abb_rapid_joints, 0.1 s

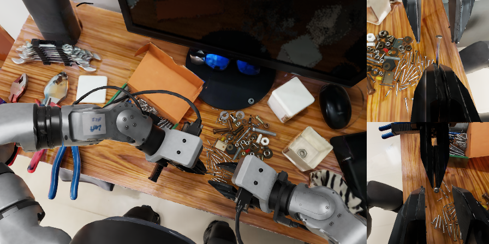R joints -53 -89 68 -38 65 3 24, 192 -43 108, 12 86 -51, 99 -16 -5, 27. L joints -80 70 -85 -26 -60 14 -32, 196 -12 86, -14 -81 -56, -99 16 3, 1. Camera 110 -4 669, 27 8 -96, 28 -96 0
T_ROB_R: MoveAbsJ [-53.3,-88.8,68.2,-37.5,64.6,2.5,24.4], vmax, fine, tool0;
T_ROB_R: g_MoveTo 27.1;
T_ROB_L: MoveAbsJ [-79.7,69.6,-84.9,-25.8,-60.5,13.6,-32.1], vmax, fine, tool0;
T_ROB_L: g_MoveTo 1.4;

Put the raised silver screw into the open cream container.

T_ROB_R: MoveAbsJ [-54.2,-88.9,67.5,-37.5,64.7,2.7,24.2], vmax, fine, tool0;
T_ROB_R: g_MoveTo 28.8;
T_ROB_L: MoveAbsJ [-79.9,69.7,-84.5,-26.1,-60.5,13.5,-32.1], vmax, fine, tool0;
T_ROB_L: g_MoveTo 0.0;
